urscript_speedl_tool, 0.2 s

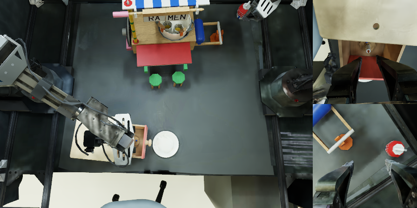R 340 680 510, -34 91 24, 58 1 82, 59. L -93 719 37, 0 100 0, -5 0 100, 26. Camera 818, -1 97 22, 100 1 0

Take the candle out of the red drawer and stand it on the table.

speedl(in_tool([-0.014, 0.138, 0.040, -0.14, -0.11, 0.23]), a=5) # right
rq_move(0) # right
speedl(in_tool([0.000, 0.001, 0.000, 0.00, 0.00, 0.00]), a=5) # left
rq_move(141) # left
